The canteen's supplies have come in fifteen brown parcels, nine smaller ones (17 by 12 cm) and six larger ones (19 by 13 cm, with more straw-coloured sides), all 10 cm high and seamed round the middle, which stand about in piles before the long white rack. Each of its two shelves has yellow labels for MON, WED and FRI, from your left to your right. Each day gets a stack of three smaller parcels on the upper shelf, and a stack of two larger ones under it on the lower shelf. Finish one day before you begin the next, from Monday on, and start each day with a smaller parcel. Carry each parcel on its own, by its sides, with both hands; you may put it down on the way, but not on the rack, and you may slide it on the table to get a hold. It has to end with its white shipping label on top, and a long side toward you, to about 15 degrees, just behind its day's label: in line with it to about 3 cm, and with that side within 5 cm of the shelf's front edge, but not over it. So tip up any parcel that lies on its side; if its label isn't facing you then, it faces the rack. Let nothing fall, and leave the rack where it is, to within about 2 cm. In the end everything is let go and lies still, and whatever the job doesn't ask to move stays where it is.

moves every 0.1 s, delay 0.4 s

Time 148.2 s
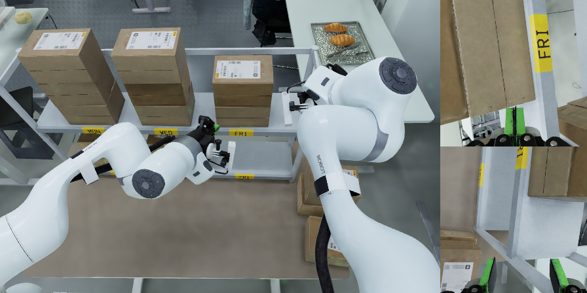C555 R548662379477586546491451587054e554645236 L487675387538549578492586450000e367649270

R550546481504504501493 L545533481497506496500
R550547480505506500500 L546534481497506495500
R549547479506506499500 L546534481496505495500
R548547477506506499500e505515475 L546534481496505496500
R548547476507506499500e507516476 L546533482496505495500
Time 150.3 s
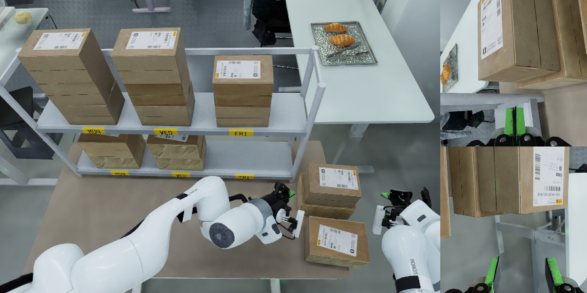C555 R616724345488569571508429570046e561663200 L546725355566552555492577437000e404674273

R499505505 L502505504
R498511510 L503510508499500499500
R497525521 L507523519
R496534528500501500500 L510532525499502500500
R495536531 L512535528
R496533529 L513530525
R496522520 L512517515
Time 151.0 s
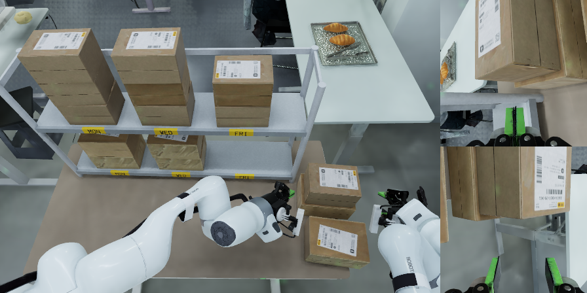C555 R615727348488569571508429570046e564663202 L547728357566552555493577436000e405677275

R495513513 L512510507
R488505506 L511503503
R482504503 L513501502
R480502503 L514501500
R482502501 L513500499
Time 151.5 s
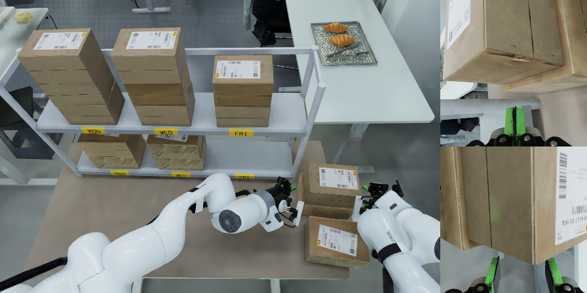C555 R611742361488569571509429570046e576657216 L552743369566552553492576436000e411692286

R486502500 L510499499
R487502500 L509499499
R487496501 L507493497
R489491501 L505488495
R487481500 L503474493
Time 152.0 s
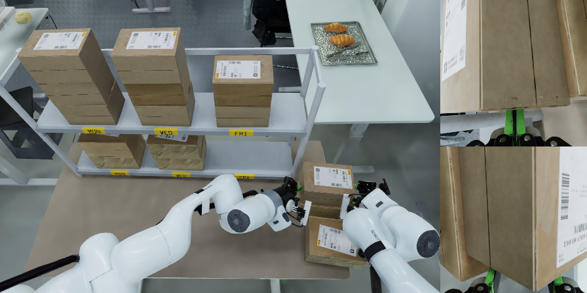C555 R603742363489569572509429570046e576656217 L558744369566553554492576436000e413699288

R486472499 L501464492
R485476498 L501469492
R486487498499498502500 L502481492500500499500
R488498500 L504493493
R488500501 L504495493
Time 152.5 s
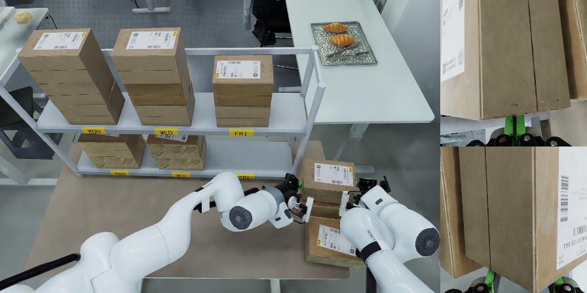C555 R602736363491569572509428569046e572656216 L558738371565553554492576436000e413699288

R489501501 L505495493
R489501501 L505495493
R490502501 L505495493
R490502501 L505495493
R490502501 L505495493
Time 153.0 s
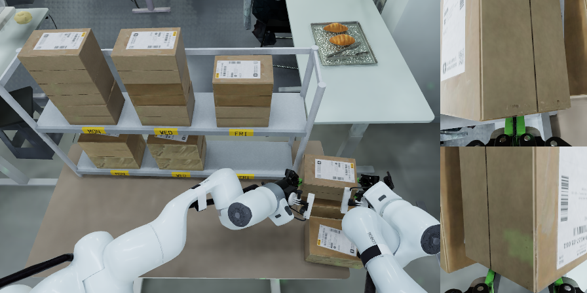C555 R601730363490568572510428569046e568656212 L557732370564553555492576435000e411694287

R490502501 L506495494
R490502501 L506495494
R490502501 L506495494
R490502501 L506495494
R490502501 L506496494
R490502501 L506496494
R488496500 L504490493
R487491500 L502484493
R481477499499497501500 L497471491
R478469498498497501500 L493463489501500500500
R470457496498497501500 L485450487501499500500
R465451495498496501500 L480444486502498500500
R460447495499496502500 L475441486503497500500
R460448496498495502500 L475442486504497501500
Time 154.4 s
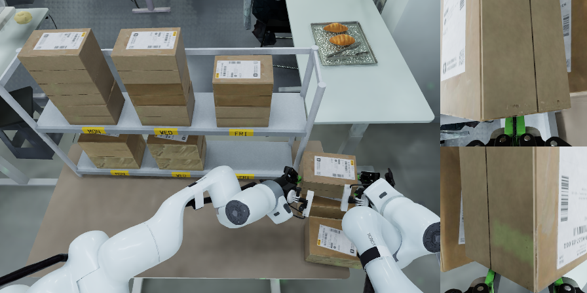C555 R599723363490568572509428569046e565657210 L554725370564553555492576436000e409689286

R460449497498495502500 L475444487505497501500
R459448498498495503500 L475443489505497500500
R458447500499495503500 L474443491506497500500
R458447501499494503500 L474443492507497500500
R458447502499494503500e509495509 L474444493508497500500
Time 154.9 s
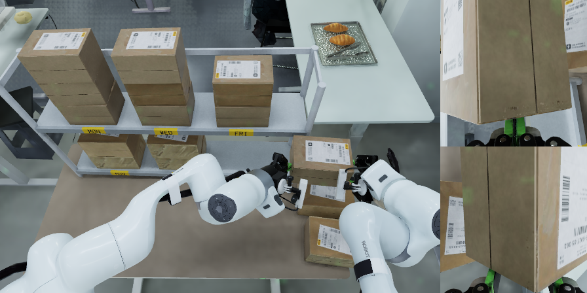C555 R584692361486568572507429570046e557661203 L539694367558552562494579440000e396668277

R457448503498494503500e510492514 L474444495508497500500
R457447505499495503500 L474444497508497500500
R457447506498495503500 L474444498508497500500
R457448509498495503500 L474446501508497500500
R456448511498495503500 L473446504507498501500
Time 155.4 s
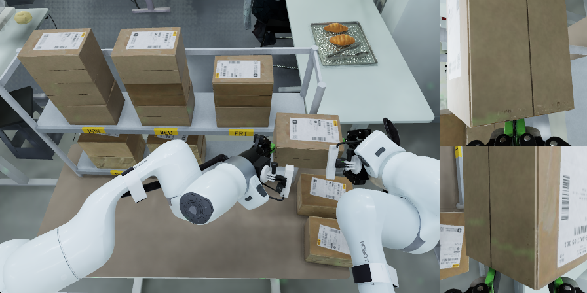C555 R569666362480567571505428569046e557660204 L524667366553546571496586448000e385657272

R455450517499495503500 L472449511507498501500
R455451521499495503500 L471451516506498501500
R457461531499496502500 L474461526505498500500
R459469538499496502500 L476469533503498500500
R462483548499497503500 L479483544502498501500
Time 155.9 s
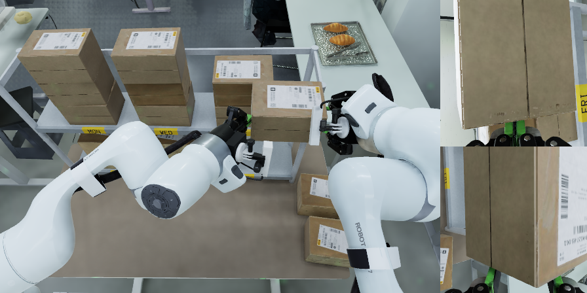C555 R550636367473567570504428570046e558652219 L504635371546536581498592461000e375651270

R465490554499497503500 L482490550501499501500
R471500553499497502500 L487500550501499500500
R474504548500497502500 L491505545501499500500
R480508534500497502500 L497509531
R483509525500497502500 L500509522
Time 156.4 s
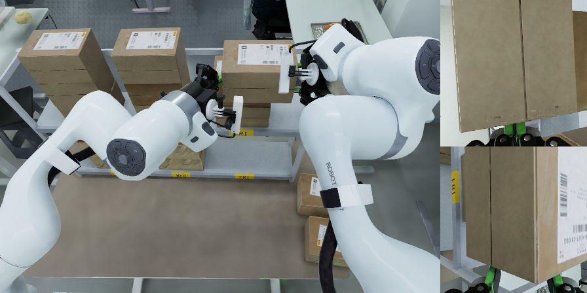C555 R535623387469566569504429570046e555645239 L490622389541533585498594465000e375652274

R486509515 L502508511500501499500
R488509511 L504509506
R489507505 L506507501
R490506502 L506505499
R489504500 L505503497
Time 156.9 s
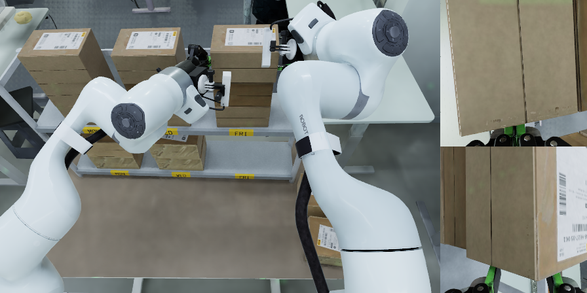C555 R529627407467566568504429571046e551644257 L484626409538533586498594465000e380658283

R489503499 L506502496
R493503500 L502502496
R497503500 L498501496
R501503500 L495501497
R505503500 L492501498
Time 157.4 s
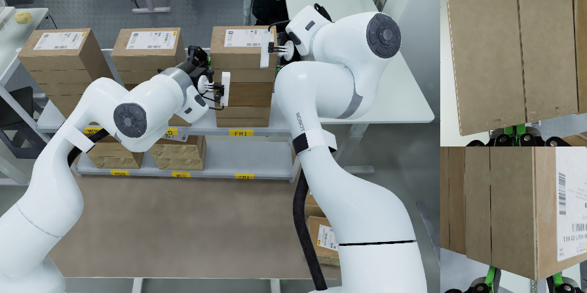C555 R529629409467566568504429570046e551644259 L484629411538533586498594465000e380658283

R507502500 L491501500
R506501500 L492500499
R502501499 L496500499
L498500499
hold
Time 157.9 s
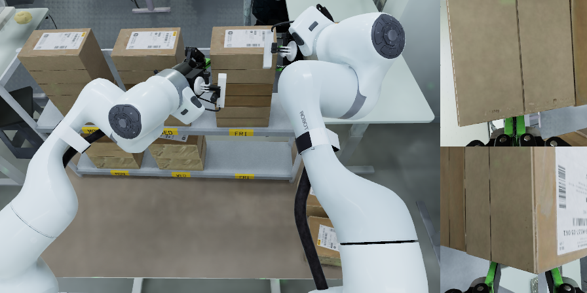C555 R530629409466565568504429570046e551644259 L481629411539533586498594465000e378656282

hold
hold
hold
hold
hold
hold
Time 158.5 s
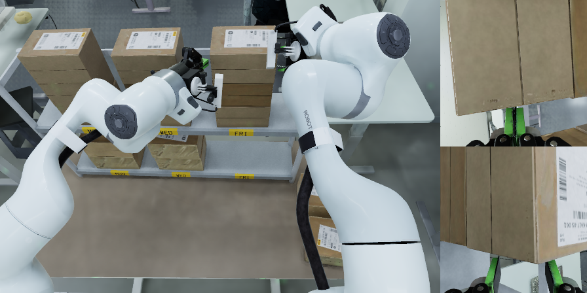C555 R532630409466566567503429571046e551644258 L480629411539533586498594465000e376655281

hold
R503502497 L498503497
R506504494 L496505494
R514510482499498499500 L491514485498501501500
R520514473498497499500 L488521479497502501500
R524521465497497499500 L491529474496503501500
R522524463497497498500 L495533475496504500500
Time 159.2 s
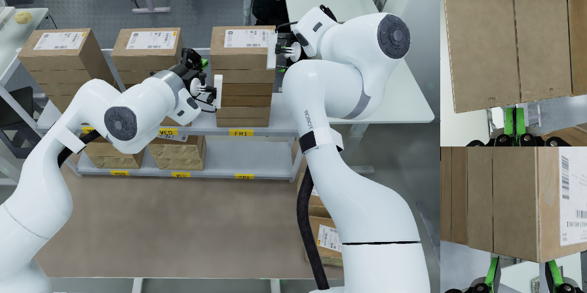C555 R532630408465566567503430571046e552644257 L480630410539533586498594465000e374654280

R519530462497497498500 L506539476495505500500
R519532462496497498500 L512541477494505499500
R521537465495498499500 L521543479494505499500
R522539469494498500500 L525543480494506498500
R529545475492499500491 L531547481494506497514
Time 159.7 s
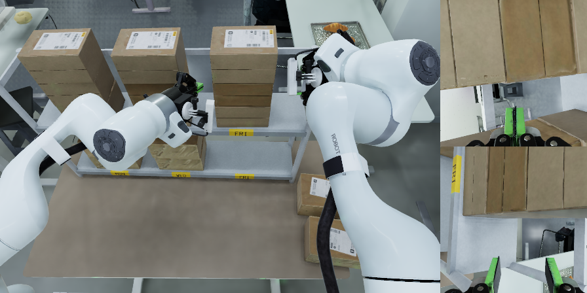C555 R542640393464570562498433574046e556644243 L476643399542539582495591459000e363648273

R534548478491500501491 L534551482493506497506
R540551484490501502485 L538552482493506497510
R541552488490502503493 L539551482493506497500
R543552491489502502485 L538549483494505497513
R542552492489502502492 L539550483495505497508
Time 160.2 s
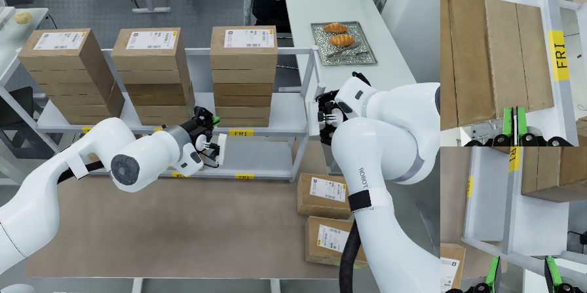C555 R554661376462577552495443582041e559647229 L488668387551547572493586449007e364648272

R541552492490503502484 L539550483495505497514
R541552491491503502492 L539551482495505496508
R541552489491502502486 L539550483495504496513
R542552490490502502493 L539550483495504496507
R542552490490502501488 L540550483496504496510
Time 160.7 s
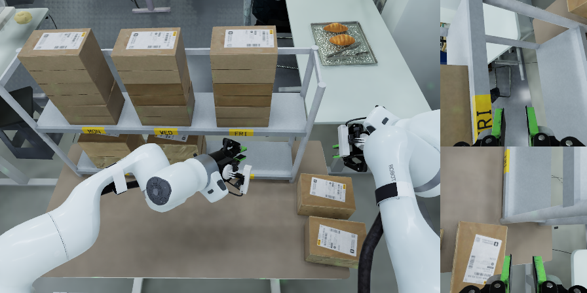C555 R576689369460584537502460592020e561647232 L508696376560552561491580440023e376653274

R541552491491502501492e505497533 L539550483496504496505
R540551491492502502494e503499538 L539550483496503496506
R541551491492502502500 L539549483497503496500
R537545493493502501500 L535543486498503496500
R532539495494502501500 L530538488498502497500
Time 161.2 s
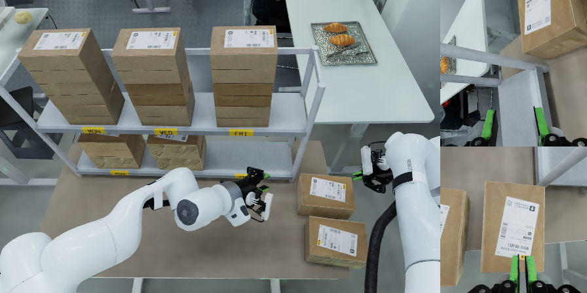C555 R600720361458588523508479597001e563645247 L530727363569553549490574434042e394666278

R520525496496501501500 L520523494
R514515497 L514514496499500499500
R504504500 L506504500
R502501499 L501501503
L500499503
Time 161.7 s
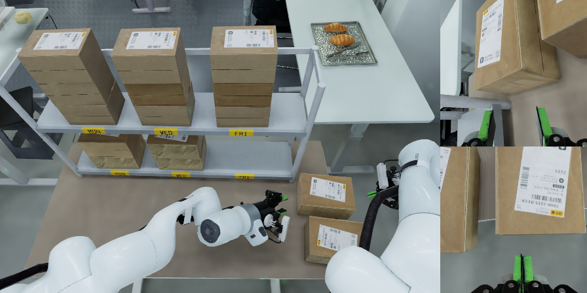C555 R617741357456589515512490599000e563646265 L544748354573552543490571431042e407680279

hold
hold
hold
R499505500 L502505505
R498512501499500500500 L504510508
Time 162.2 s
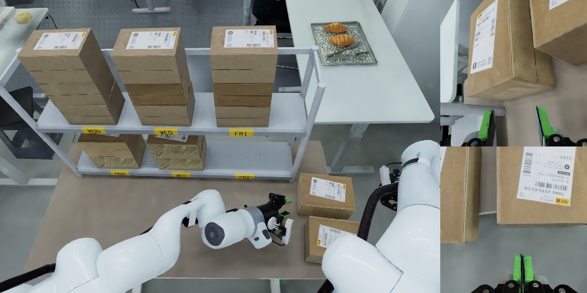C555 R619744356456589514512491599000e562647271 L547750353574552543491571430042e409685280

R496528503 L508521517
R495540505 L511529523
R493546506 L513533528500500499500
R493543506 L514531527
R494530505 L512520518
R496519503 L510511511
R492508502 L511504503
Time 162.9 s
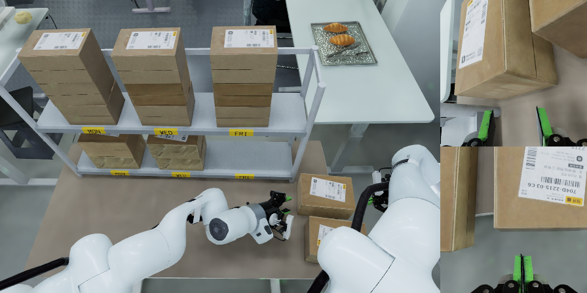C555 R617756357456589513512492599000e562648276 L549760361574552543491571430042e411693285

R488506501 L513504502
R483504502 L515503501
R482501502 L515501501
R487500500 L512499500
R488500500 L509499500
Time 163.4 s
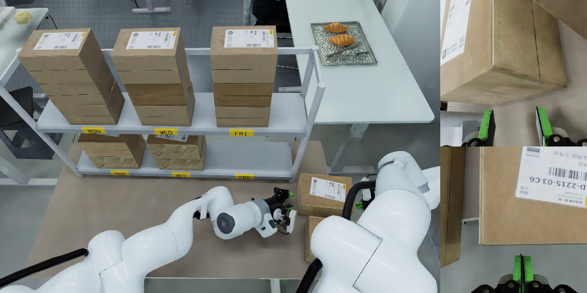C555 R612768359456589513512492599000e560650282 L556769368574552543492571430042e414710293

R488494500 L507493496
R488489501 L505487495
R487477499 L503473493
R485469498 L501464492500500500500
R484473498 L500469491
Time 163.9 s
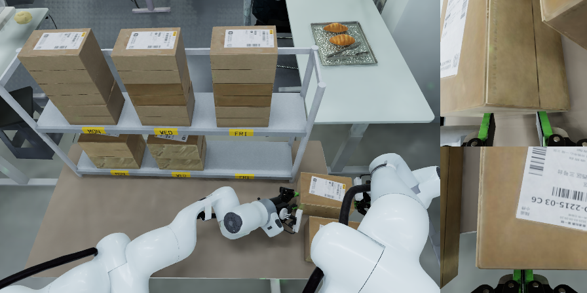C555 R609767360458590513512491599000e560648277 L560769369573552544491571430043e414715293

R485484498 L500480491500499500500
R487496499 L502493492
R488499501 L504496494
R489499501 L505495495
R489500501 L505495495
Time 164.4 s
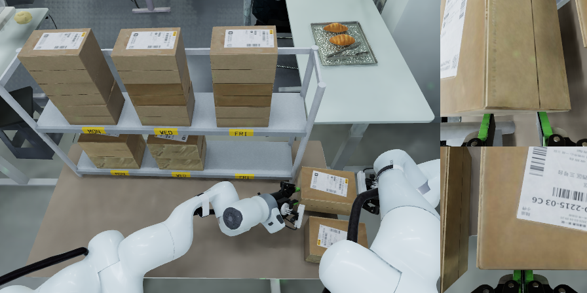C555 R608756359458590514513490599000e561646269 L558758368572553545491571430043e413707292

R489500501 L505496495
R489500501 L505495495
R489500501 L505495495
R489500501 L505495495
R489500501 L505495495
R489500501 L505495495
R489500501 L505495495
R489500501 L505495495
R489500501 L505495495
R487494500499499502500 L503490494
R486489499 L501484493
R478475497501498501500 L494471490500498500500
R473467495503498500500 L488462486501496502500
R459462492509498499500 L474458481501494504500
R450464490513497498500 L465459478501493504500
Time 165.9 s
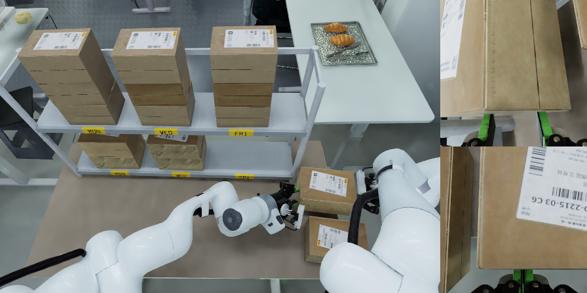C555 R607754359458590513512491599000e562646265 L558757368572553545492571430043e413703290

R436475490517498498500 L451471480501492504500
R430484492520498498500 L446480482501492504500
R429498498521498498500 L445492487501493504500
R430502502521499498500 L448496492501494504500
R437505509519500498500 L456499500501495503500
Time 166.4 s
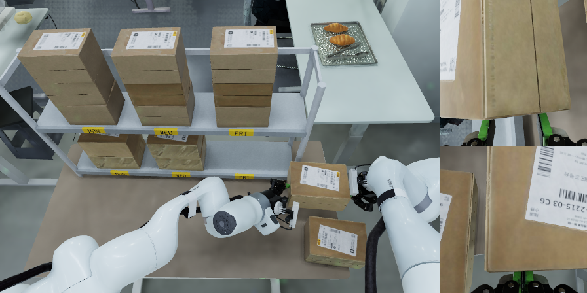C555 R590735356462588529507472596000e565648234 L540738363561558554495571430043e405678277

R443506513518500498500 L461499505501495502500
R451507518515500499500 L469500510502496502500
R455507520513500499500 L474501513501497502500
R460508525510500499500 L479501518501497502500
R461508529509500499500 L481502523501497502500
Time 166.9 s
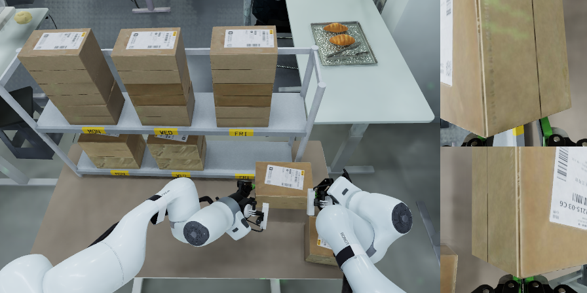C555 R563735359467576556504441581000e566656212 L513737364549562562497572430043e395663265

R466509533507501498500 L485503526501498501500
R469510534506501498500 L489504529500498501500
R473510537503501499500 L492505534500499501500
R475510540502501499500 L495505537501499501500
R479510540501501499500 L498507536501499501500
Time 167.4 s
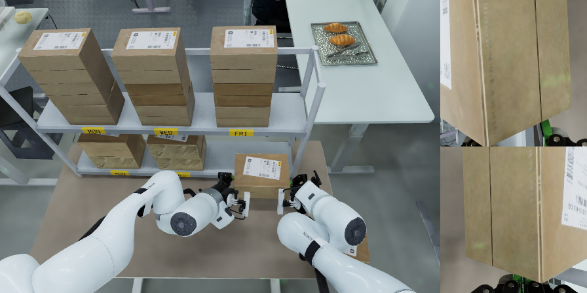C555 R547739372473564572502426567000e577653228 L496741376539564566498572431043e391660266

R481511538501502499500 L500508535501499501500
R483511532500501499500 L502507530
R484509529 L503506526500500500500
R486509523500500499500 L505506520
R488509519e486504525 L507505516
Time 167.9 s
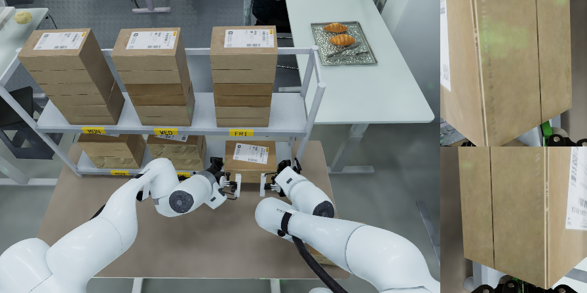C555 R539745392479561576503422563000e576649261 L487746395532566568498572431043e393665277

R489508514 L507506511501500499500
R489507511501500500500 L507505509
R490507508 L508504506
R489508506 L507504505
R490507503 L508503502
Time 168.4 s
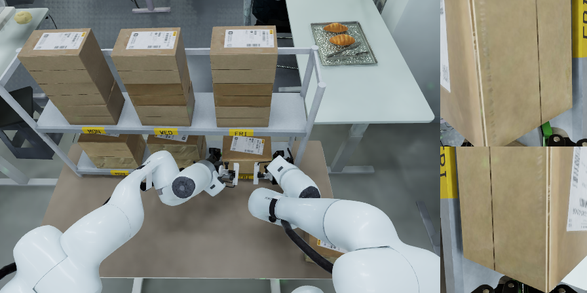C555 R536750405482562576502423563000e569650277 L485752408530567568498572431043e396671286

R491505502 L509503500
R490503500 L509501498
R490503499 L508501498
R494502498 L504501498
R498502498 L500501498
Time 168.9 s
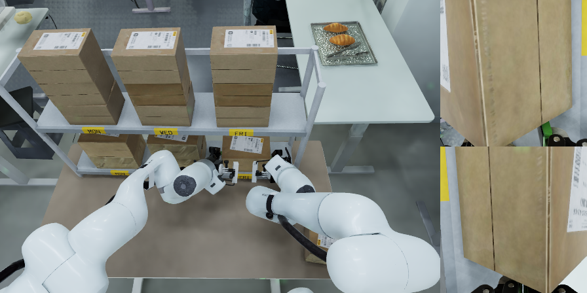C555 R536754408484561577503422562000e569653283 L485755411529566569498573431043e397674288

R501502498 L496501498
R505501498 L493501498
R506500499 L492500499
R506499500 L492499500
L496499499
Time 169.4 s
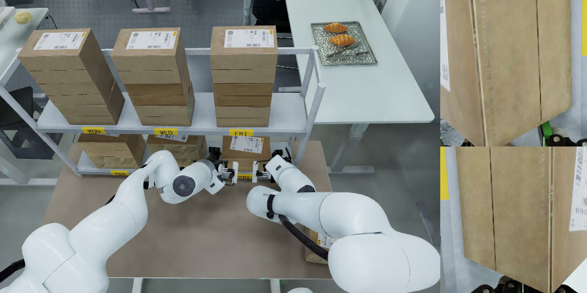C555 R537754409483561577503422563000e570653284 L485755411530566569498573431043e397674288

L498499499
hold
hold
hold
hold
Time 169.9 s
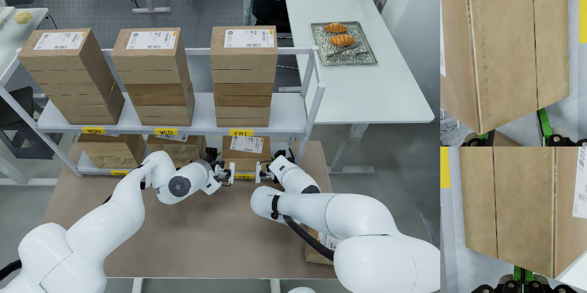C555 R539755408482562577502422563000e572653283 L482756411531566569498573431043e396672288

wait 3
R502500495499500499500 L498499495499500501500
R504499490 L496497490
R507498483498501497500 L495495484499499502500
R507497480497501497500 L494495482
R507498478496501497500 L494495480499499502500
R508497478497501497500 L493494480499499502500
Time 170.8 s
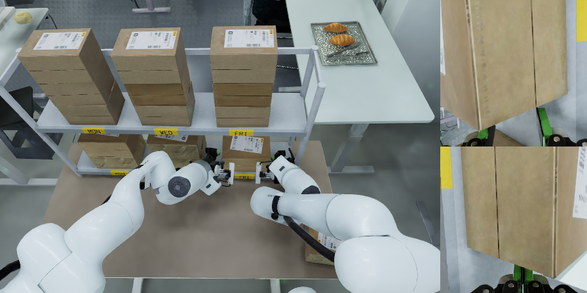C555 R540754406482562577502422563000e572652280 L481755409530566568497572431043e395671286

R509498479497501497500 L494494481498499503500
R508499479497501498500 L497495480
R509498479496501498500 L499495480498500502500
R511498477496500498500 L498495479
R512497475495500498500 L501495476497500501500
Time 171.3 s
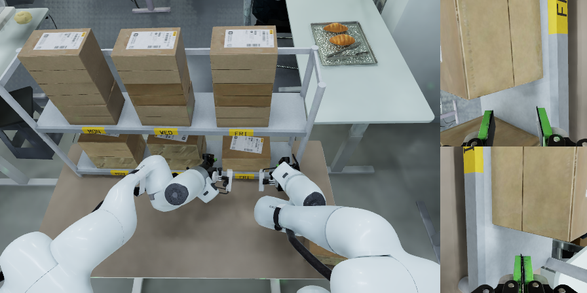C555 R543753397486566574499425566000e567648270 L478752400527568568496571430043e393665280

R514497474495500499500 L503495474497501501500
R516497472494500500500 L509496473496501501500
R519497471493500501500 L513496472496501501500
R526496468492499502500 L521498468495502500500
R530495467491499503500 L526498465494503499500
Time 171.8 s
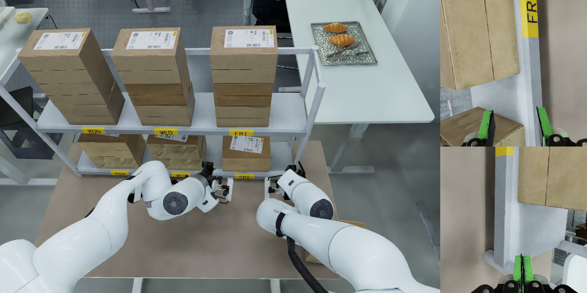C555 R548751385489571570497429571000e565646255 L478750389526571565494568427043e388660273

R540493461489500505514 L536499461494504498491
R546492457488500506508 L543499458494504497492
R550491454489500507517e489516455 L549500456494504497484
R550492454490501508509 L549501458495504497490
R549494452491501508520 L550501459495504497481
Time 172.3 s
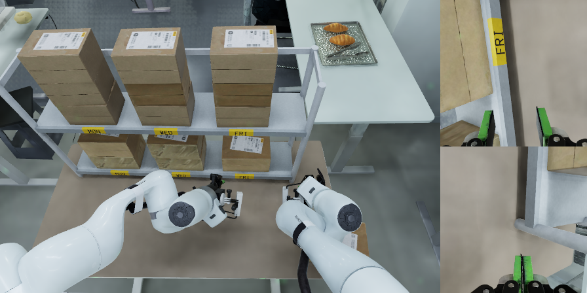C555 R562748369486578560499439579001e558647232 L488748371529576558491562422041e385657270

R548495450491501508512 L551502458494504496489
R546497448493501508519 L551501459494504496483
R545499447495500508511 L551501460494504496492
R543504447497499508512 L551501460494503496489
R542507446498499508507 L552501459493504496500
